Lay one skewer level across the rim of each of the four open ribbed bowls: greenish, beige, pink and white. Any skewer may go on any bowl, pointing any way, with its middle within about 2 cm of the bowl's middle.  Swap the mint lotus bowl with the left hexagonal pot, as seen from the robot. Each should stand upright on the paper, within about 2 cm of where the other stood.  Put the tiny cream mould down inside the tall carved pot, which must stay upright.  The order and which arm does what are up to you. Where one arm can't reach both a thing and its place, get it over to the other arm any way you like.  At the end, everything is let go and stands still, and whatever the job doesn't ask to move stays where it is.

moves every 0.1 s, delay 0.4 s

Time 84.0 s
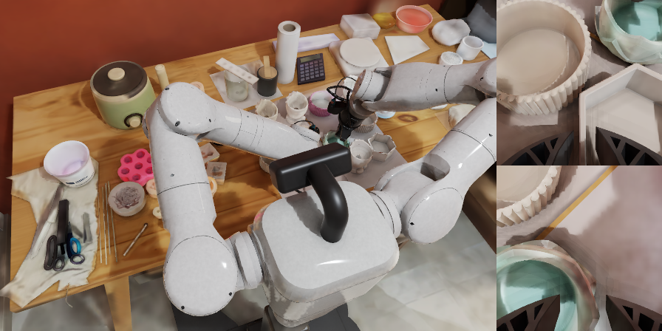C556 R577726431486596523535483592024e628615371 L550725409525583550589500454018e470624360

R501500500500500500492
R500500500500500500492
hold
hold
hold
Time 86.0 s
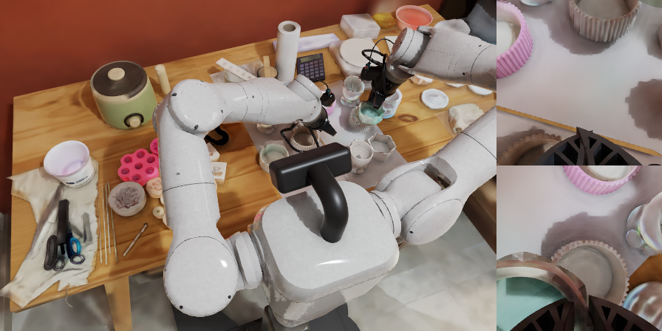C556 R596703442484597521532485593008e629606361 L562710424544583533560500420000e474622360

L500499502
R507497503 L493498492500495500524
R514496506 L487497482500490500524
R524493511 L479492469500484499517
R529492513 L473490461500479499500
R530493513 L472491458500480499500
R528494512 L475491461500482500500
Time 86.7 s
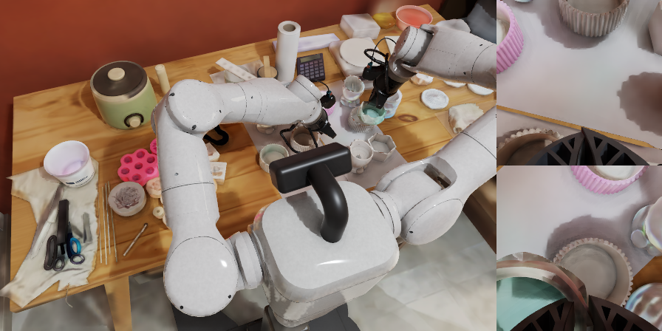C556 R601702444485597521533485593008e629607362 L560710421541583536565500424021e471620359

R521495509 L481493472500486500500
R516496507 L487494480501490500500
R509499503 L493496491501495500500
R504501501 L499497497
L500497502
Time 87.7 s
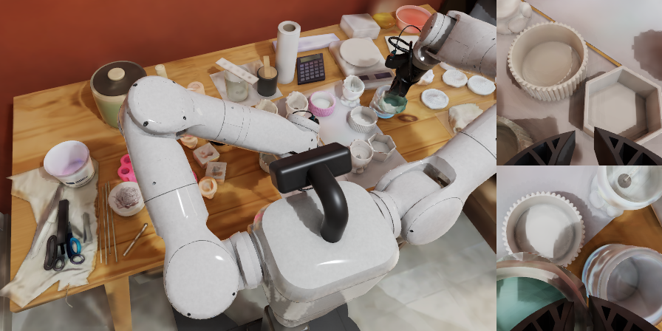C556 R615697450486597521533485593008e630608363 L546706401525583550589500454023e461613353

L504511506500502500500
L508523512500504500500
L510535515499505500500
L511538515499505500500
L508533510499503501500
L505526505
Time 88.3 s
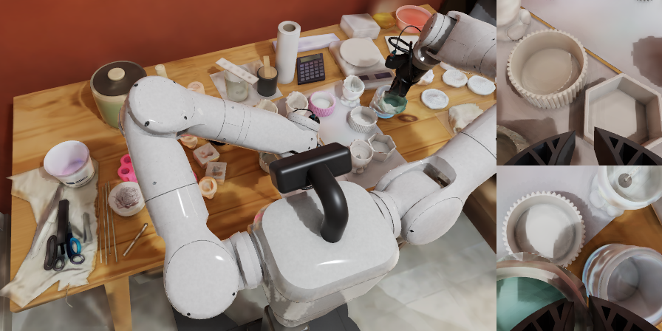C556 R615698450485597521533485593008e630608363 L548711405528582550587500451023e463616355

L504521503
L503520503e514503504
L503514500499501500477e511499502
L500505500500501501477
L500501501500500500489
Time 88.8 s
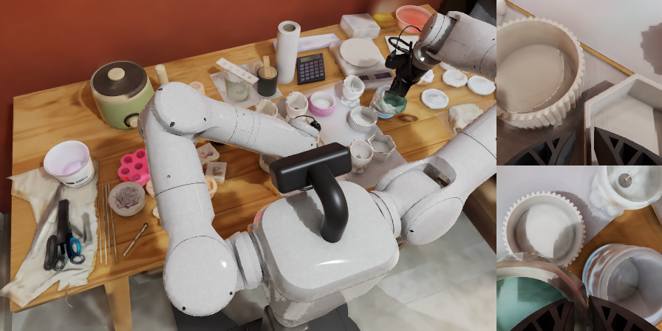C556 R615698450485597521533485593008e630608363 L551723410529583548586500448023e468623359

hold
hold
hold
hold
hold
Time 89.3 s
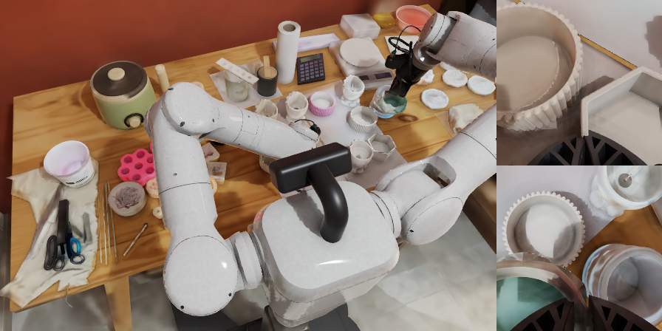C556 R615698450485597521533485593008e630608363 L552726410530583548585500448004e470622359

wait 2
L500486499
L500472499
L502458507501502500496
L504454514502503500496
L513466529502512499496
L520481539501520499496
L522493544501522499496
L526499540501523500496
L527507534500522500496
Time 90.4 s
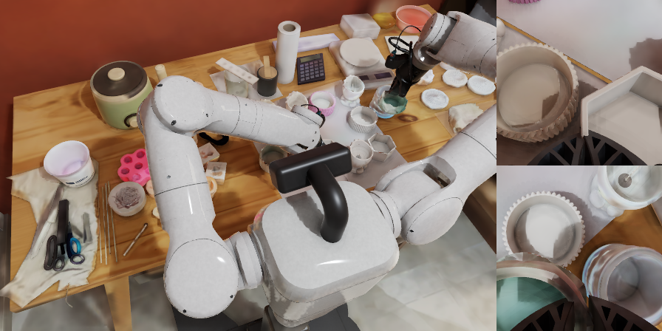C556 R615698450485597521533485593008e630608363 L556710415536583542577500436004e472619358

L528512530500522500496
L518527516500512500496
L510537504
L505534495
L503522497
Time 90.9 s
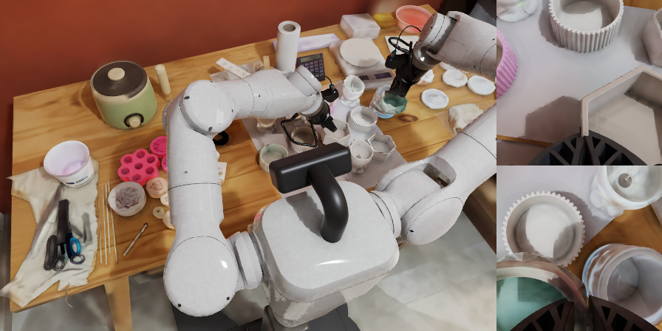C556 R615698450485597521533485593008e630608363 L567711431550583525547499412004e480625361

L502514500
L501512499
L501506499500500500516
L501501500500500500516
L500501500500500500513
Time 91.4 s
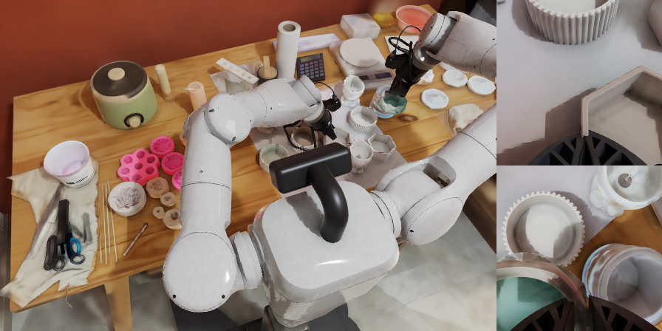C556 R615698450485597521533485593008e630608363 L570724432550583524545499411004e487635364

hold
hold
hold
hold
hold
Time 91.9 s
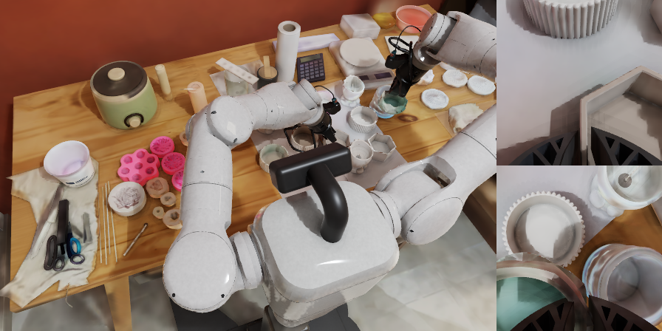C556 R615698450485597521533485593008e630608363 L571726432550583524545499411019e487635364

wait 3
L497484499
L494470497
L484449496501500500493
L475439493501499500493
R488500493 L454450490502494500495
R476500485500501500492 L439468485503489499500
R456499472500502501492 L430483480501487499500e431480472
R445499465500502500492 L429489479501487499500e434488468
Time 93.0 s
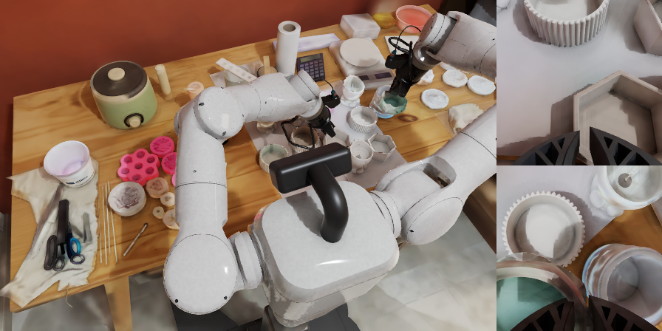C556 R615698450486597521534484593008e630607361 L563708428550583525546499411013e475624359

R437499460500501500492 L430492478501488498500
R435498460500501500492 L429493478501488499500
R435499460500501500492 L428492480501487499500
R436499460500501500492 L429492479501487499500
R444510463500501500492e483488509 L428493479501487499500e452508444
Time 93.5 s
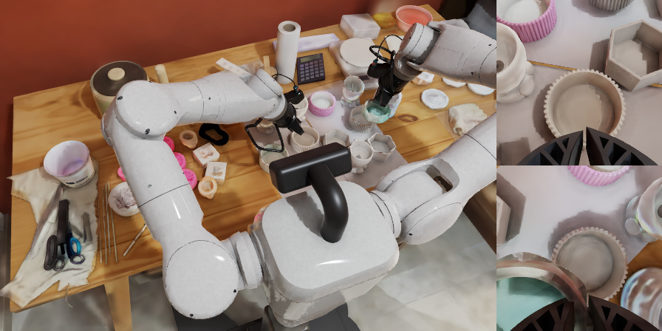C556 R595698437487597523539484591008e630604358 L533702418545582535562500421012e450614346

R453520467e473482514 L428493479502487499500e456514440
R474533475 L429494479502487498500
R484541481 L430494478501487498500
R492545485 L430495476501485498500
R493544486e484509525 L431495475502485499500
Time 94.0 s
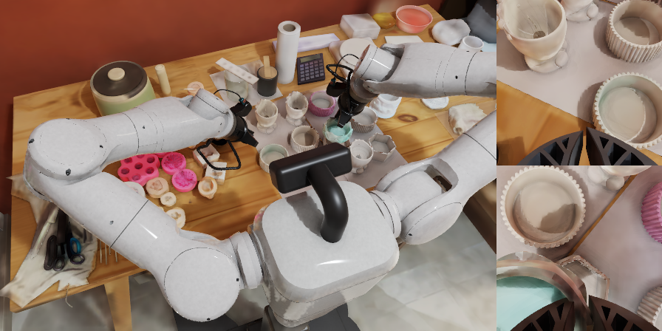C556 R566703419488596525543483589008e626603361 L493700406536581547578501438012e425616317

R496533490e486506519 L432497473502484499500
R499523493 L434498473502482498500
R499515497 L436501470501480498500
R499512499 L438503468501479498500
R499506500 L442506465501477498500
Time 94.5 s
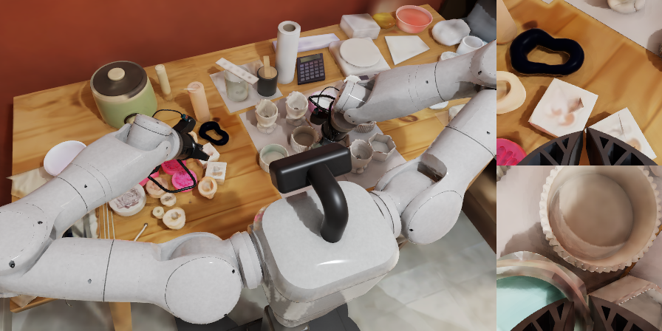C556 R562722414488596524542483589008e619605371 L458700393523580555591501460012e416634285

R499502500 L443510461500475498500
R499500500500500500519 L442524450496473499500
R499500500500500500519 L443529446495473499500
R499500500500500500515 L453529453497478499500
L458530460499481499500
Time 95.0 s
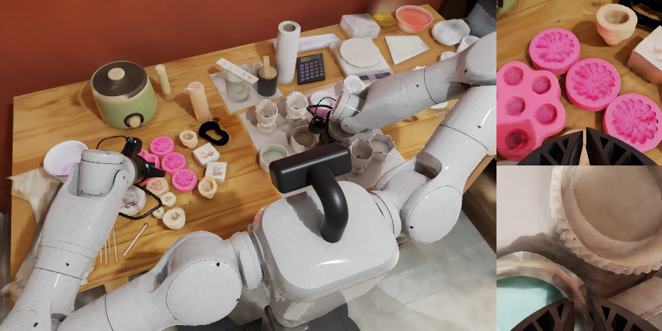C556 R562726413488597523542484589009e617607374 L427702376501580560600501498012e423657259

L470528470499487499500e516493481
L480525478499493499500e509488488
L491515487498497500500
L497507494
hold
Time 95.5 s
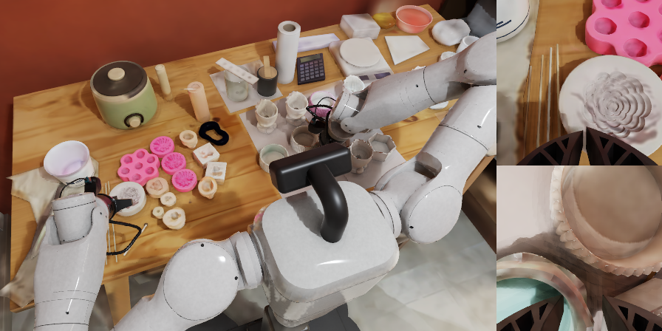C556 R562727413488597523542484589025e617607374 L407714358483581556596500529012e433660244

hold
hold
hold
R500487500 L502511499
R500473500 L503521497500501500500
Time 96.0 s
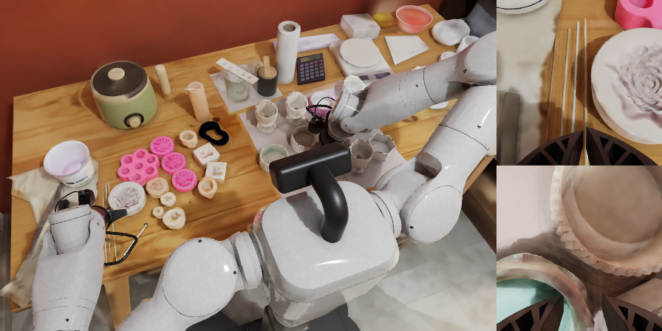C556 R562726413488597523542484589025e618604372 L405718355482582555595500531012e435657242

R495455498 L504527494
R490445496 L503527494
R467454493500495506500 L502521496
R448470488499491510500e486485494 L502514498e501507501
R438485484498490511500e476488507 L500511499e501508501
R437492485499490509500 L499509501
R436496483498490510500 L498505501
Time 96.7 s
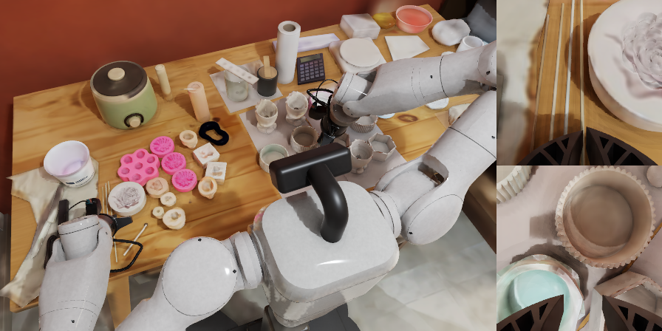C556 R553705411482596522540487591025e616598366 L406729354482582555595500530012e435657242

R436495483498490510500 L499504499
R442496484498491509500 L500504497
R447496485498492508500e467497512 L500504497
R461498489498494506500e473497507 L500504497
R474499493499495503500 L500504497
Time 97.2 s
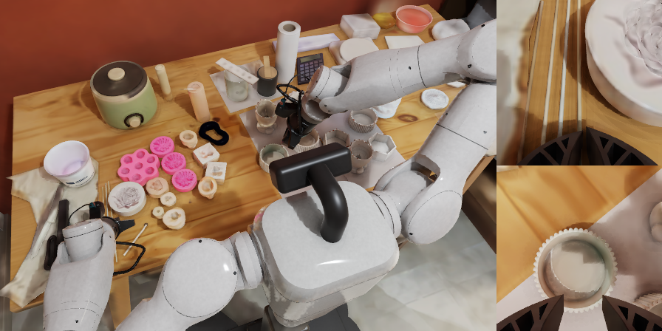C556 R523701404463592515527495596025e606595370 L406731354482581556595500530012e435659242

R487500496 L500504497
R495499498 L500504497
R500500500 L500504497
L500504497
L500504497
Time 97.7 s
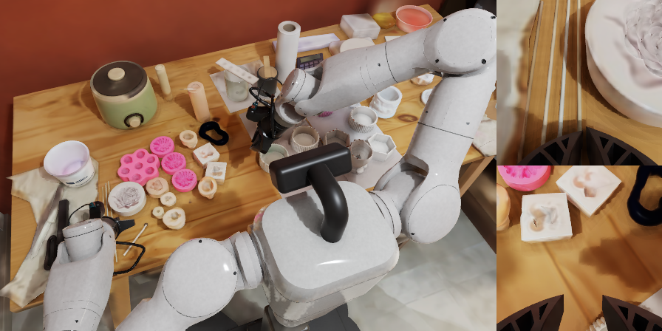C556 R505700399454588509518500598025e595595375 L406731354482581556595500530012e435659242

L500504497
L500504497
L500504497
L500504497
L500504497
L500504497
L500504497
L500504497
R490500496500499499515 L500502497499500499487
R479499492500497498515 L500500497499500499487
R462498485500493496509 L499500497
R452498481500491495500 L499501498
R446499475500489495500 L497494497
R445500471500488494500e439499491 L494488497
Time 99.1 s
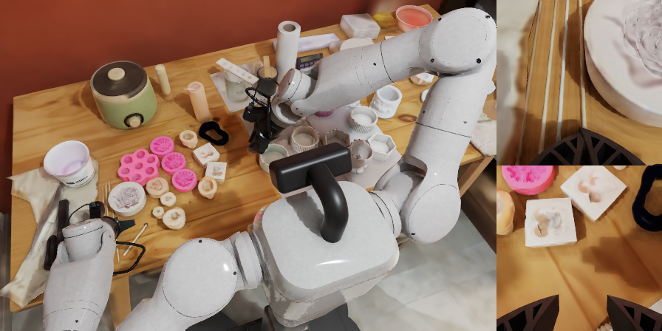C556 R500700397456589507516500599039e587595375 L406731354483582555595500530002e435659242

R446502467500493497500e441500485 L494470499
R447503466 L497457500
R452506462 L495439502
R453507459 L492429501
R455509456 L478433498507502503499e503480492
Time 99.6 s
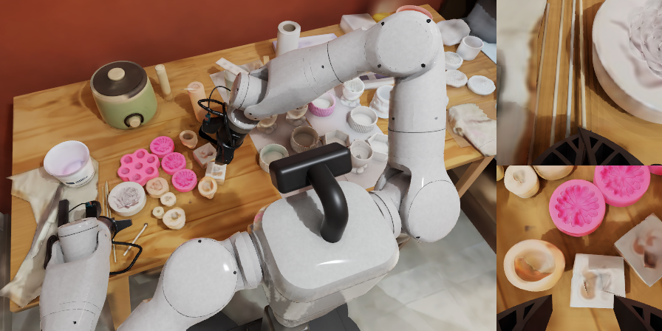C556 R474700384462592501502500600040e563596373 L405724352484583554595499530002e436658241

R456509456 L470449490509505505499
R462516465 L466468485508502504499
R467522475 L472479489507501503499e509510495
R478523486 L485491494504500501499e504516500
R485521494e487526512 L494495499
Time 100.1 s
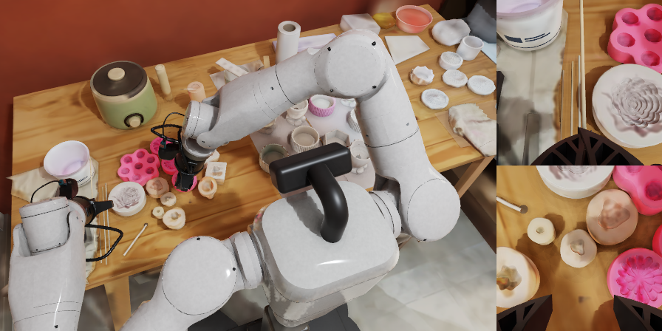C556 R454703367462592501502500600040e545600367 L399696352485578561597499526002e437655239

R493512500e496519514 L499498501
R497503496
R498498499
hold
hold
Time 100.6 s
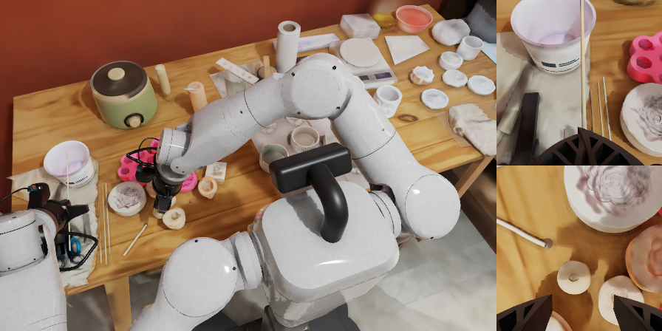C556 R444713360463593501501500600040e534609366 L392691349483573566597500525002e440658237

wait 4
R496509499
R492518498
R492523498
R493522500e494528513
R495518500e498528517
R496513497
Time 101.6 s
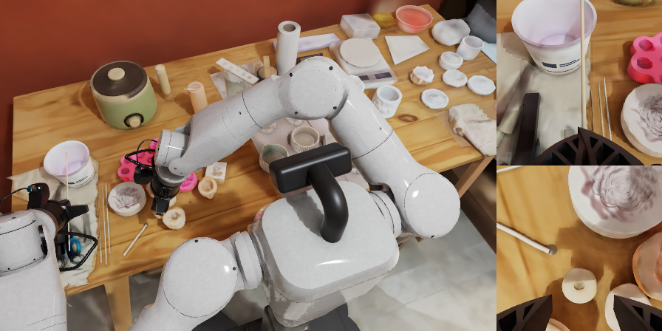C556 R441717360462592500501500600040e532614368 L392691349483573566597500525002e440658237

R497510499
R498511500
R500508499500500499460e500511505
R501503500500500499460e501508506
R500500499499500500470
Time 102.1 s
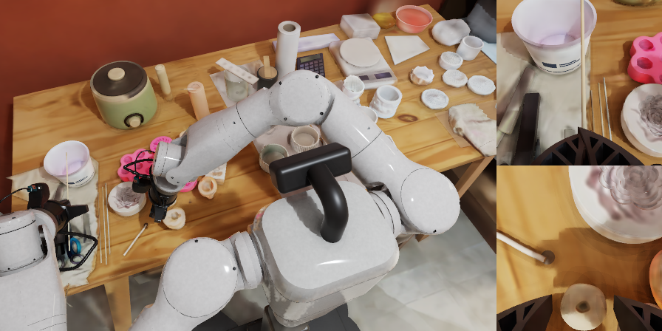C556 R439724360462592501501500600040e530623371 L392691349483573566597500525002e440658237

R500500499500500500470
R500500499500500500470
hold
hold
hold
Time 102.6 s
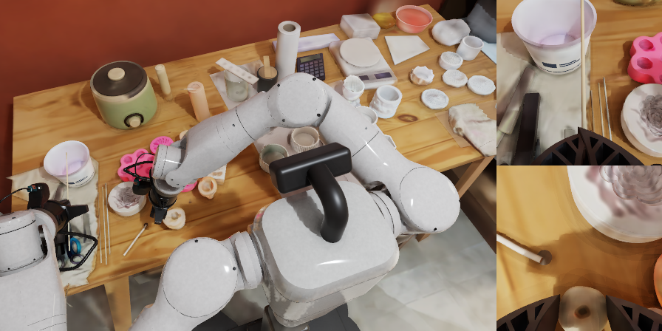C556 R439726360462593501501499600030e530624372 L392691349483573566597500525002e440658237

hold
R501485499
R503470499
R505448503
R509435505
R526445520500505501490 Le499507502
R543463533500510501490 Le499508502
R557481542501514500490 L511499509500504500498
R560490545501514500490e552470506 L522501516499507500498
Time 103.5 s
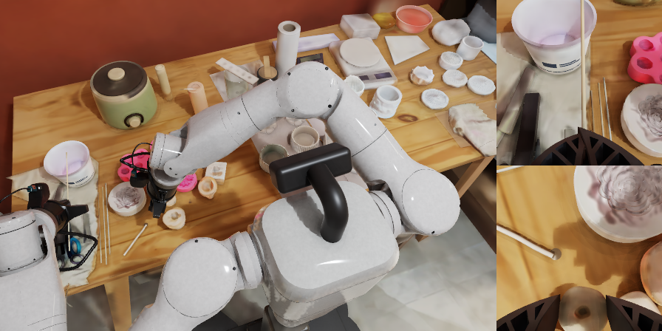C556 R442708359463593500501500600030e537615373 L392691349483573566597500525002e440658237

R562496546500514499490e551473502 L540504530498513500498
R562496547501515499490 L550505538497516500498
R562496546500515500490 L558504543497519501498
R562496545500514500490 L559504543497519501498
R561495546500515500490e548487491 L560503542498519501498
